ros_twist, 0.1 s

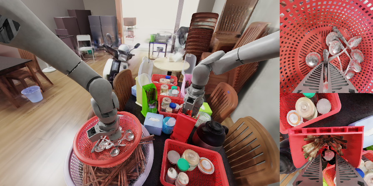R 565 -286 199, 7 -8 -99, 61 79 -2, 42. L 398 166 153, 15 5 -99, 85 51 16, 10. Base. Camera 53 25 746, 81 1 -58, 1 -100 1

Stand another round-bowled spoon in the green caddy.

right_twist: {linear: {x: 0.004, y: -0.003, z: 0.002}, angular: {x: 0.00, y: 0.00, z: 0.00}}
right_gripper: {position: 0.050}
left_twist: {linear: {x: 0.000, y: 0.000, z: 0.050}, angular: {x: 0.00, y: 0.00, z: 0.00}}
left_gripper: {position: 0.000}
cmd_vel: {linear: {x: 0.000, y: 0.000}, angular: {z: 0.00}}
